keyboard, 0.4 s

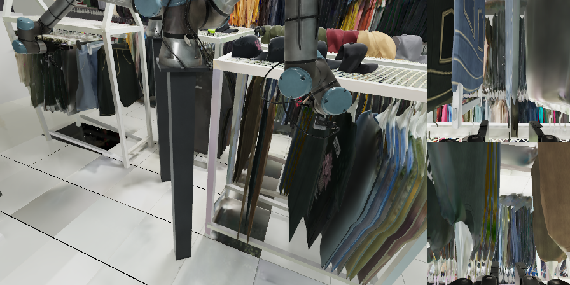R 436 326 884, 25 37 89, -96 0 27, 20. L -977 328 1704, 40 10 91, -92 1 40, 45. Camera 197, 4 51 86, 100 -7 0

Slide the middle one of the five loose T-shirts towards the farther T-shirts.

R> a81 f2 w35 q1 x1 L> d17 r37 s53 k2 j1 x1
